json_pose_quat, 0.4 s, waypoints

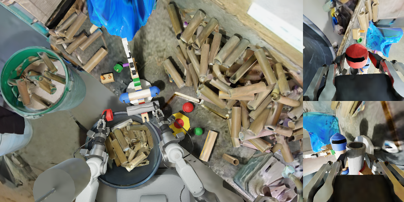R 584 -21 130, 80 34 -50, -50 -8 -86, 52. L 537 244 144, 85 -16 -50, 51 9 85, 67. Camera 518 -3 1321, 8 0 -100, -2 -100 0
{"right": {"position": [0.584, -0.021, 0.130], "rotation": [0.433, -0.691, 0.521, -0.252], "gripper": 0.052}, "left": {"position": [0.537, 0.244, 0.144], "rotation": [0.412, 0.612, 0.612, 0.284], "gripper": 0.067}}

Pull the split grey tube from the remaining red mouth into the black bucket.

{"right": {"position": [0.584, -0.021, 0.138], "rotation": [0.431, -0.692, 0.523, -0.249], "gripper": 0.011}, "left": {"position": [0.537, 0.244, 0.146], "rotation": [0.410, 0.612, 0.612, 0.287], "gripper": 0.026}}
